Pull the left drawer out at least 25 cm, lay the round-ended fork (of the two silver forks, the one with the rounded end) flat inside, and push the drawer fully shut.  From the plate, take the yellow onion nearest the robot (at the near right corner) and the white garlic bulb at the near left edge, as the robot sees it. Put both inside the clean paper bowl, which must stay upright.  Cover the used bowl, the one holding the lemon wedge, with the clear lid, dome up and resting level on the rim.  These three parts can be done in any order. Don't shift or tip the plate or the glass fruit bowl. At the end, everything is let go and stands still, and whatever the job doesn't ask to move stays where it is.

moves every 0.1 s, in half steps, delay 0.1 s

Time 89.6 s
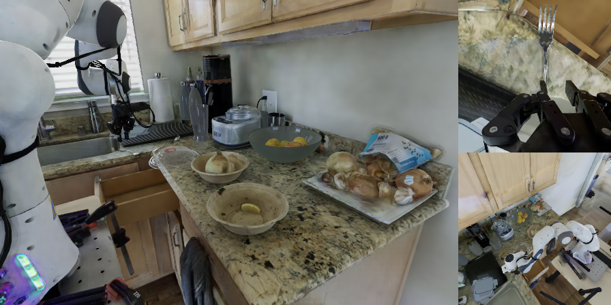C521 R371592518488599504452498412035e410477411

R506570515
R503554518506498499500
R503546518506498497500
R503530518508498497500
R503518518508498497500
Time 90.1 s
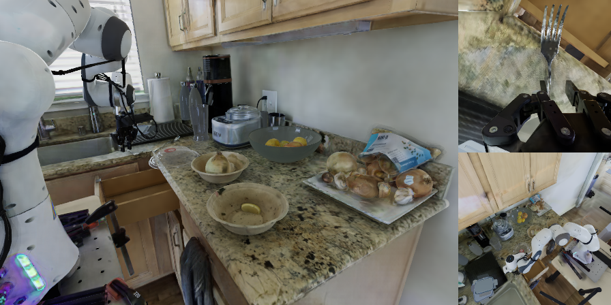C521 R371601518486599503453496412035e410483413

R503510518507498495500
R502506516507500495500
R502506514505500495465
R504506514505500495465
R503506510505500495469
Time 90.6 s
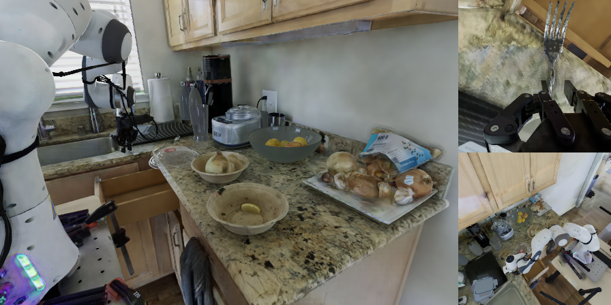C521 R371602519486599504453497412020e410484414

R503506508503500495479
R503504504502500498490
R502504502500502498493
R502504500500502500493
R502504498500502500493
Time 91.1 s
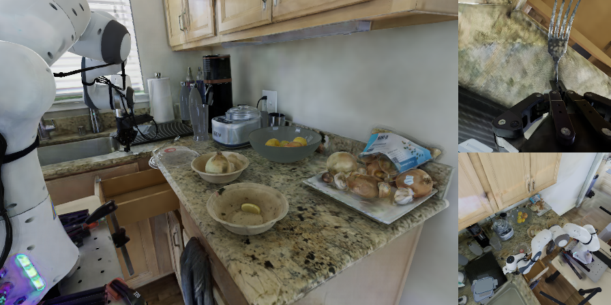C521 R371602521488599506454500411006e409484414

R502504498
R502504498
R501504496
R501504496
R501504496
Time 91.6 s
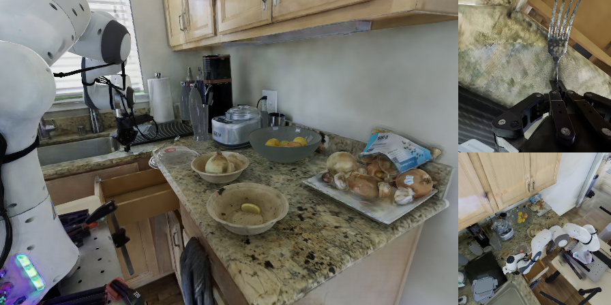C521 R372602521488599507453500411006e410482413

R501504496
R501504496
R501504496
R501502496
R501502496
R501504496
R501502496
R501472496
R501442496
R510420470500520500493
R518398443498540500493
R525408409498558500493
R531428384498570500493
R537448367496578501493
R542462358496582501493
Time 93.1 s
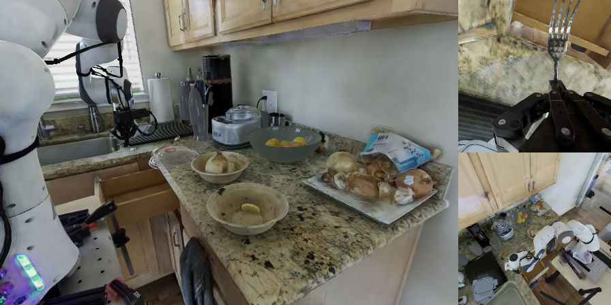C521 R375593513491599511427501432006e410470408

R542466360496584501493
R540464363498584500493
R537460367498584500493
R535458367498586500493
R535462369500586500493
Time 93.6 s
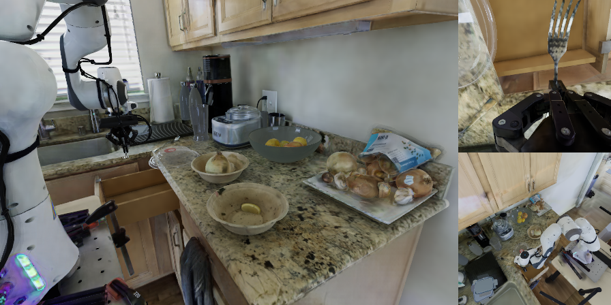C521 R382594493497599513403500477006e407455399

R535466369500586502493
R531504378500578502493
R528540389500570502493
R519584420500548502493
R509616450500528502493
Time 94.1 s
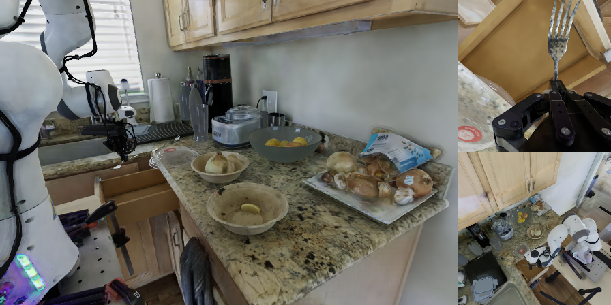C521 R389599474504599513403501522006e400451394

R501638480500514502493
R500652498500508500493
R499646510
R499636518
R497608523
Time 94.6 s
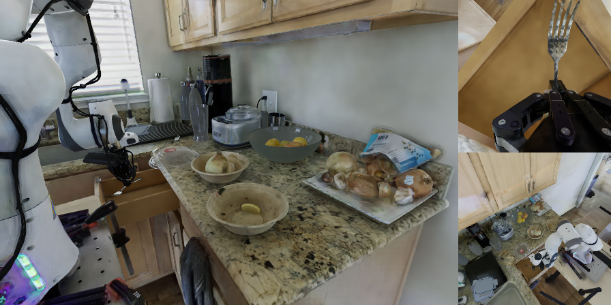C521 R389625468504599512404500528006e396464404

R498584525
R498564525
R497550523
R497542521
R499540518
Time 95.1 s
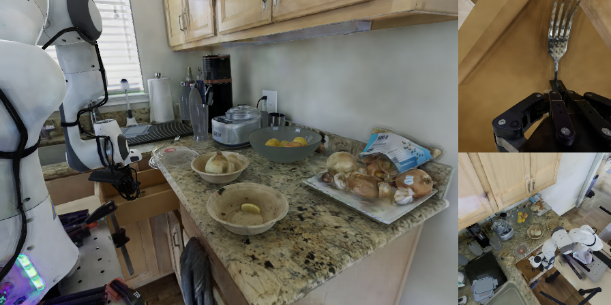C521 R389641469504599512404500527006e393478411

R498526516
R498512516
R500504514
R499502510
R499502508
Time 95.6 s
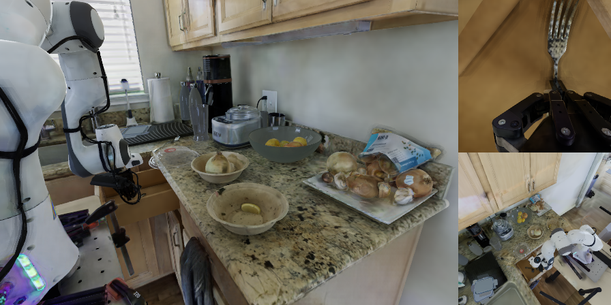C521 R389643470504599513404500527006e393482412

R499502508
R499502506498502500529
R500502502498502500529
R502502500498500498527
R502498498498500498517
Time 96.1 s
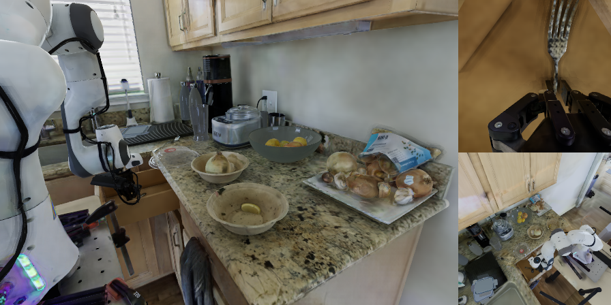C521 R389644471504599513404500529028e392483413

R500494500498498500507
R500492500
R502492500
R502492498
R502492498
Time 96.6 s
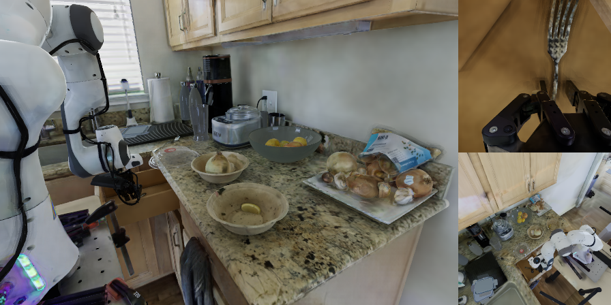C521 R389644471504599513404500529035e392483413

R502492498
R502492498
R499494496
R497496494
R497498494
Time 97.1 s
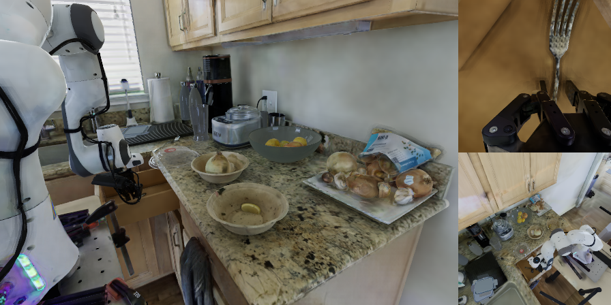C521 R389643472504599513404500528035e393482413

R497498494
R499498494
hold
hold
hold
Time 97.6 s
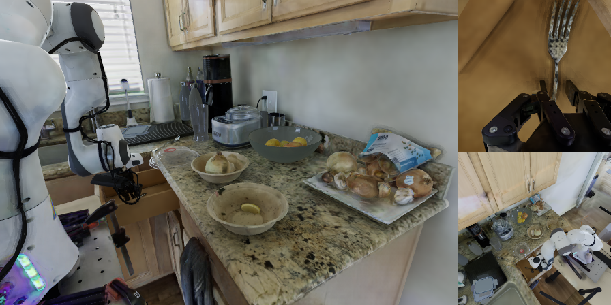C521 R389643471504599512404500528035e393482412

hold
hold
R496470499501498496500
R489440496501498494500
R474394490501492482500
R463358481500488470500
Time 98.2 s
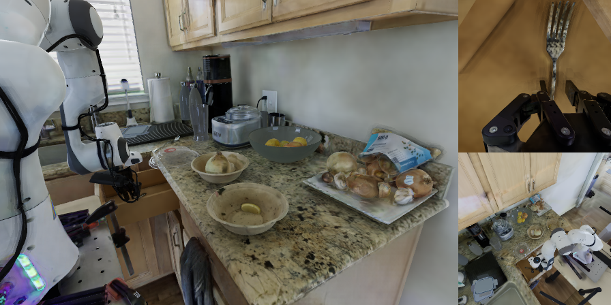C521 R388638471505599513404501526035e388477409

R445346472501484453500
R447378471502490461500
R437382467503486453500
R432406462504482445500
R428416462507478434500
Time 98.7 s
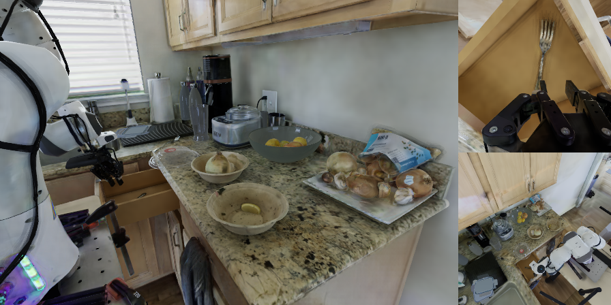C521 R376614464533594513406531512035e364463389

R412442462508474430500
R404462464512472430500
R403482474514470427506
R403496488516468427506
R407516500518466427507
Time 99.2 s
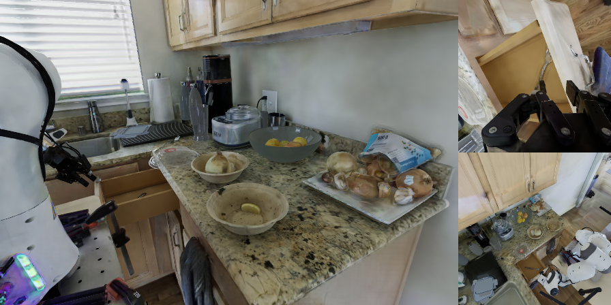C521 R358607449565573520426567495041e342468368

R406532508518464427500
R422572518518466433500
R435604526519466437500
R457634539518470445500
R472652546517472451500
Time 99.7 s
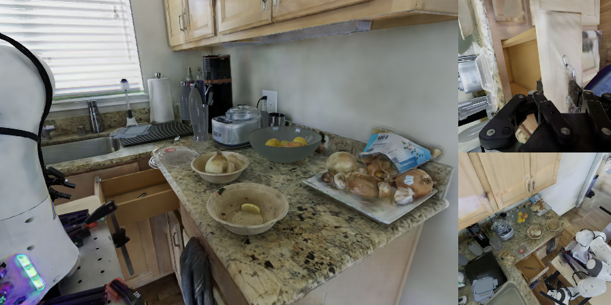C521 R349616444582547532456588485044e330488360

R490644556516474459500
R501630561515476465500
R516588566513480476500
R524550567512486486500
R526520567511488494500
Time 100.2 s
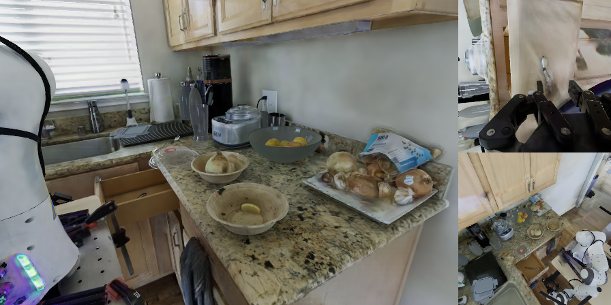C521 R356637449587527541477596484044e328516362

R524500565510490499500e516508538
R523496561508490503500e514496538
R526500555509492505500
R549504556507492507500
R574504566507492507500
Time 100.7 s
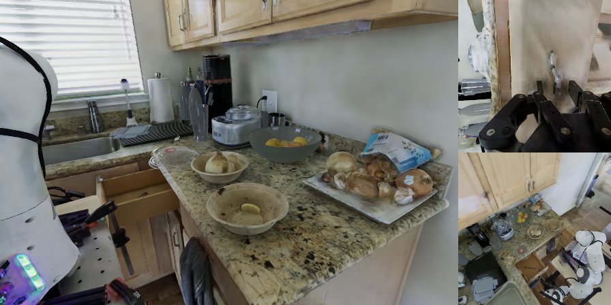C521 R362636456587525542480597485044e330518367

R605504580507492507500
R625502591507492507500e529492562
R635502595507492507500e537494571
R638502597507494505500
R633500596507494507500
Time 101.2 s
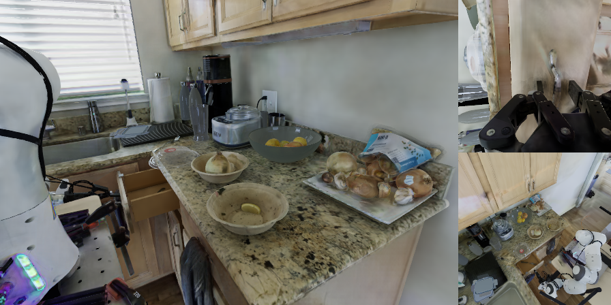C521 R385636468587525543480597485044e335517376

R631500592507494507500
R622500589507492505500
R618502586507490503500e551518561
R598506577508490501500e551520557
R581510569508490503500
